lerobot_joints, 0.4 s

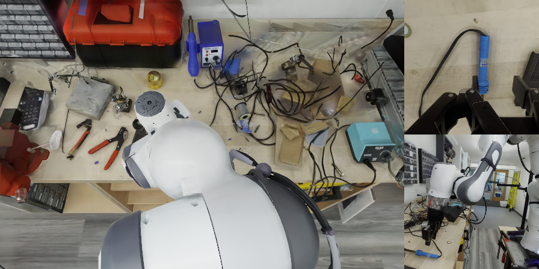R joints -1 16 15 -133 -21 159 37, 549 141 101, 19 -1 -98, 9 100 0, 45. Camera 151 28 936, 45 0 -89, 0 -100 0
{"j1.pos": -1.2, "j2.pos": 16.3, "j3.pos": 14.9, "j4.pos": -132.7, "j5.pos": -20.7, "j6.pos": 158.7, "j7.pos": 36.7, "grip.pos": 52}

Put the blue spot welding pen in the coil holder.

{"j1.pos": 10.0, "j2.pos": 23.7, "j3.pos": -0.3, "j4.pos": -132.5, "j5.pos": -39.6, "j6.pos": 173.0, "j7.pos": 54.3, "grip.pos": 52}
